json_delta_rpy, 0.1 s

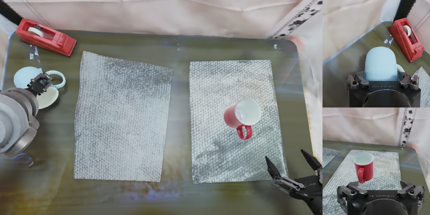R 318 -353 129, 81 14 -57, 17 -99 0, 101. L 496 320 80, 47 22 -85, 68 -70 20, 80. Camera 308 24 699, 22 -8 -97, 0 -100 9

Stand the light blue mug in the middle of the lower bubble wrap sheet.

{"left": {"position": {"x": -2.1, "y": -13.6, "z": 4.4}, "rotation": {"roll": -5.1, "pitch": 0.8, "yaw": 4.1}, "grip": 0.38}}
